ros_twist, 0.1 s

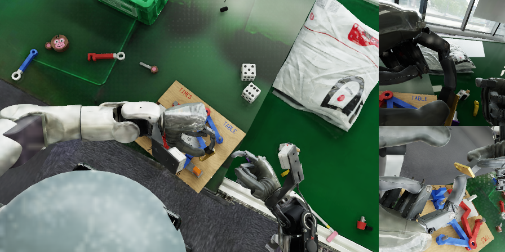R 351 -114 201, -34 87 36, 72 48 -50, 36, tips 93 96 104, 39 147 135, 15 103 70, -4 109 76, -20 104 68. L 349 -31 197, -15 -75 -65, -73 52 -44, 14, tips 91 -111 95, 40 -134 130, 15 -102 70, -3 -112 70, -17 -107 70. Camera 141 -94 1157, 24 13 -96, 47 -88 0

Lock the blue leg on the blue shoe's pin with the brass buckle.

right_twist: {linear: {x: -0.001, y: -0.073, z: -0.029}, angular: {x: -0.59, y: -0.40, z: 0.21}}
right_gripper: {position: 0.041}
right_thumb: {thumb_x: 0.000, thumb_y: 0.000, thumb_z: 0.000}
right_index: {index_x: 0.000, index_y: 0.000, index_z: 0.000}
right_middle: {middle_x: 0.000, middle_y: 0.000, middle_z: 0.000}
right_ring: {ring_x: 0.000, ring_y: 0.000, ring_z: 0.000}
right_little: {little_x: 0.000, little_y: 0.000, little_z: 0.000}
left_twist: {linear: {x: 0.026, y: 0.026, z: -0.107}, angular: {x: 0.70, y: 0.16, z: -0.05}}
left_gripper: {position: 0.000}
left_thumb: {thumb_x: 0.000, thumb_y: 0.000, thumb_z: 0.000}
left_index: {index_x: 0.000, index_y: 0.000, index_z: 0.000}
left_middle: {middle_x: 0.000, middle_y: 0.000, middle_z: 0.000}
left_ring: {ring_x: 0.000, ring_y: 0.000, ring_z: 0.000}
left_little: {little_x: 0.000, little_y: 0.000, little_z: 0.000}
